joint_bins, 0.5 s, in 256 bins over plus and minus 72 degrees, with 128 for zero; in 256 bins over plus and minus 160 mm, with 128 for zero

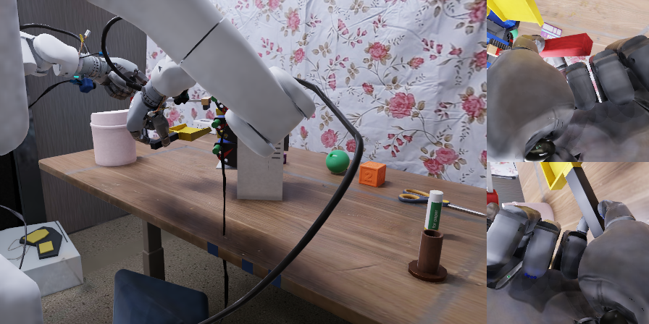R joints -19 -30 -56 -124 -90 54 24, 383 151 139, 72 16 -68, 16 -99 -6, 16, tips -54 -155 227, -53 -178 227, -25 -142 131, -7 -151 124, 12 -154 121. L joints 94 38 -16 -153 21 43 -11, 446 263 230, 40 -47 -78, 78 63 2, 14, tips -51 153 224, -51 176 225, -20 145 129, -1 149 123, 18 154 119. Camera -250 -674 394, 72 63 -28, 66 -75 0

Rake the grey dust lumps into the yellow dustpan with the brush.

128 127 129 126 129 128 129 0 128 128 128 128 128 128 128 128 128 128 128 128 128 128 128 127 129 129 127 129 131 128 0 128 128 128 128 128 128 128 128 128 128 128 128 128 128 128
